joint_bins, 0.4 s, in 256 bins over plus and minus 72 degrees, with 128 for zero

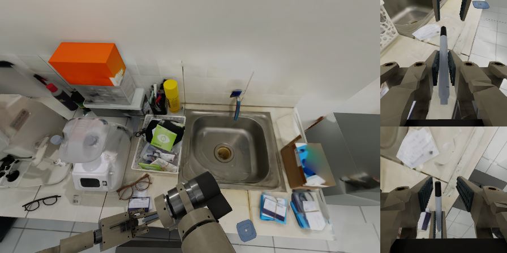R joints 9 100 114 42 -26 60 97, 440 -181 79, 0 0 -100, -94 -35 0, 36. L joints -111 -112 153 -84 -11 61 2, 423 -99 58, 27 -74 -61, -94 -34 0, 12. Camera 441 -234 729, 47 2 -88, 2 -100 -1

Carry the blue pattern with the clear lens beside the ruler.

140 103 123 166 120 105 122 180 144 116 134 133 174 131 96 0
